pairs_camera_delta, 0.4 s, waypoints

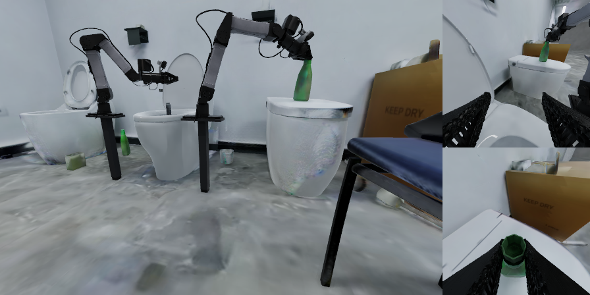R 462 -475 951, 86 30 42, 32 32 -89, 31. L -283 -430 1123, 97 -5 24, 24 27 -93, 81. Camera 527, 0 -96 -28

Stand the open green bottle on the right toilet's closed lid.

R: position x=+4 y=+2 z=-2 rotation rx=+0.6 ry=+1.2 rz=-0.1 grip=-31 | L: position x=+0 y=+0 z=+0 rotation rx=+0.0 ry=+0.2 rz=+0.5 grip=+1
